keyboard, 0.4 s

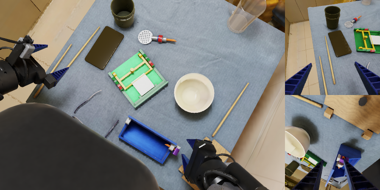R 136 791 -32, -13 92 37, -28 33 -90, 49. L -277 773 254, 59 59 55, 69 -3 -72, 103. Camera 904, 0 99 17, 100 0 0

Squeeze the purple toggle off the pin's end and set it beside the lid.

R> a8 r1 s8 k2 e4 j4 x1
